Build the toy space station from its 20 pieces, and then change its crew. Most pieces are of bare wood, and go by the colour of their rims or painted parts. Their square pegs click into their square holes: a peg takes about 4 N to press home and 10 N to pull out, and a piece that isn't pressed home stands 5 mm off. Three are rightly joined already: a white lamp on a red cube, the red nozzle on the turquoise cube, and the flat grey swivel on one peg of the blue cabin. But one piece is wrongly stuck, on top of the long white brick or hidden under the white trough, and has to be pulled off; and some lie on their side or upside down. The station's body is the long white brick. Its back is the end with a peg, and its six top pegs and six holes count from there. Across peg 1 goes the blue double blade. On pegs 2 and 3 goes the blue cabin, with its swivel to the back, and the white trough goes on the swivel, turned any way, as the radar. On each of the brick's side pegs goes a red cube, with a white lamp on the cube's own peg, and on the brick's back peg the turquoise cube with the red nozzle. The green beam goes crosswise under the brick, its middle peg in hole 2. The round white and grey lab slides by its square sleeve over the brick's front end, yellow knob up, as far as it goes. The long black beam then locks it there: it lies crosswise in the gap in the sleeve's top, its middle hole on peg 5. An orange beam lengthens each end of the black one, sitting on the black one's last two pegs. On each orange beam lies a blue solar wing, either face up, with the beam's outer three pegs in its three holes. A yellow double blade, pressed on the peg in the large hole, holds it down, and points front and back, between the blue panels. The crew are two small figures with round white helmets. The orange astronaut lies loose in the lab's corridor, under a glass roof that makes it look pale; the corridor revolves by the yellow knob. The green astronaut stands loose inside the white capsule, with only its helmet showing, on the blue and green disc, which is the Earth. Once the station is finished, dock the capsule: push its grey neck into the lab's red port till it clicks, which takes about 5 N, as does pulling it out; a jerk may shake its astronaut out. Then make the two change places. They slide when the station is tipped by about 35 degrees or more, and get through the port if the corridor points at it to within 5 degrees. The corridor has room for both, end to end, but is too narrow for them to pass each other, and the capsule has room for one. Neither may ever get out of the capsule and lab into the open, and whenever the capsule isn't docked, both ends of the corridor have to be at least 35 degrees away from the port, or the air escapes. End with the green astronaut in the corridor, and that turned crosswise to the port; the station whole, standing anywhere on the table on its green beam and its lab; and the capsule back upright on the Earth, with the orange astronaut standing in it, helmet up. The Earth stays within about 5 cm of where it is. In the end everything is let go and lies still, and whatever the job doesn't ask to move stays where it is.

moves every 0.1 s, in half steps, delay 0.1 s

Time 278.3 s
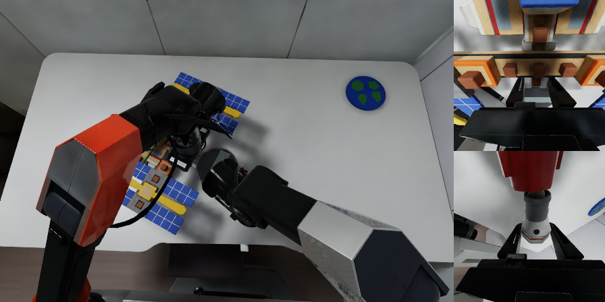C571 R529652275536590525544461581050 L480655300498600501547500588039

hold
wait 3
R496504500
R494504502
R494504502
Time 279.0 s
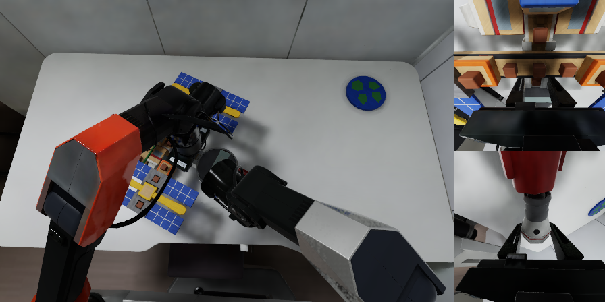C571 R529653275536590524543461581050 L480655300498600501547500588039

R494502502
R494500502
R494500502
R494500502
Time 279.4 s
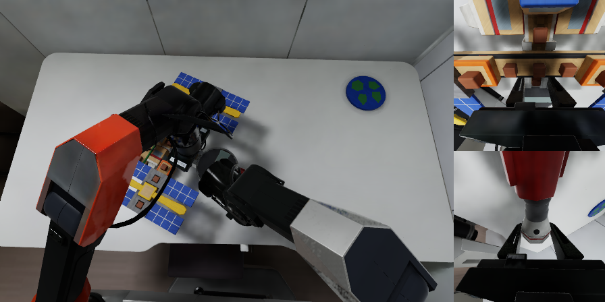C571 R528653276536590524543461581050 L480655300498600501547500588039

R494500502
R490500505
R488500507
R486500507
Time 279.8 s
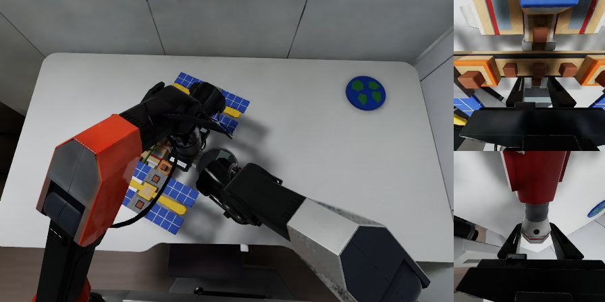C571 R526653276536590524543461581050 L480655300498600501547500588039

R490500505
R496500502
hold
hold
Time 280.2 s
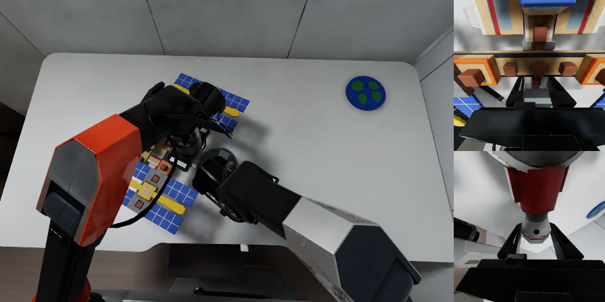C571 R525653277536590524543461581050 L480655300498600501547500588039

hold
R492502505
R485502509
R481502511
R483504509
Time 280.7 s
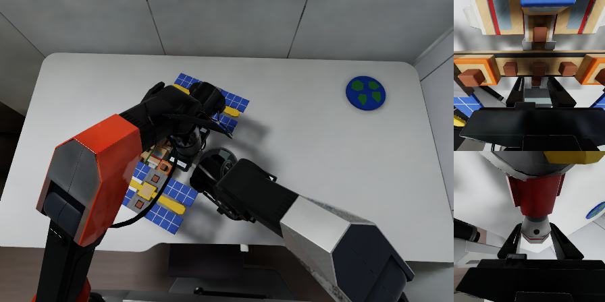C571 R524653278537590524543461582050 L480655300498600501547500588039

R485502509
R483502511
R483502509
R483502509 L504500496
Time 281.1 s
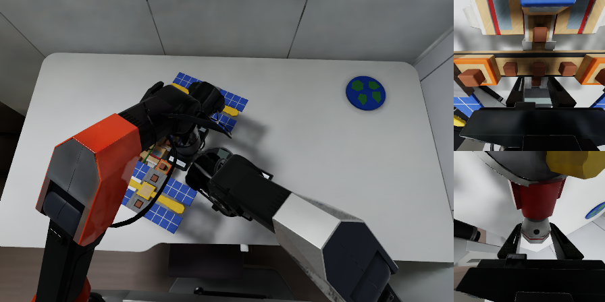C571 R523653279538590523542461582050 L479655301497600501546500589039

R481502509504498506490 L506500496
R483502509504498506490 L506500496
R485502509504498506490 L506500498
R486502507504500506490 L504498498
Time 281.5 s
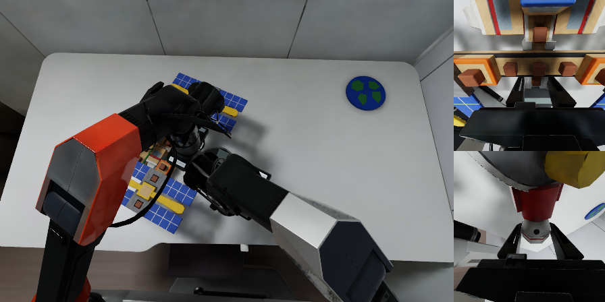C571 R521653279538590524542461582050 L480655300498600501547500589039

R490502507
R490502507
R490502507
R490502505
R492500505
